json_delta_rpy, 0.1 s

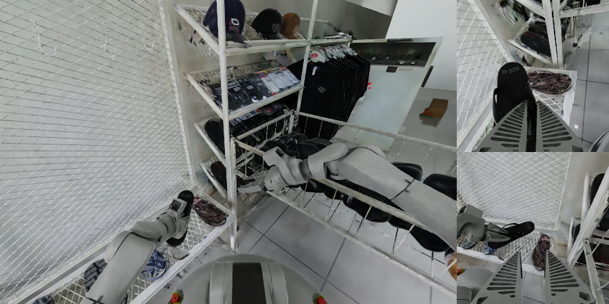R 423 1 338, 36 74 -57, 91 -42 2, 47. L 403 254 175, 75 -4 -66, -29 -92 -28, 15. Base. Camera -127 24 814, 86 5 -51, 4 -100 -4

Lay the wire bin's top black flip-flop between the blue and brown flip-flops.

{"right": {"position": {"x": 1.4, "y": -1.9, "z": 0.9}, "rotation": {"roll": 0.0, "pitch": 0.3, "yaw": -0.6}, "grip": 0.40}, "left": {"position": {"x": 6.2, "y": 0.6, "z": -4.6}, "rotation": {"roll": -1.5, "pitch": 0.5, "yaw": 4.1}, "grip": 0.00}}
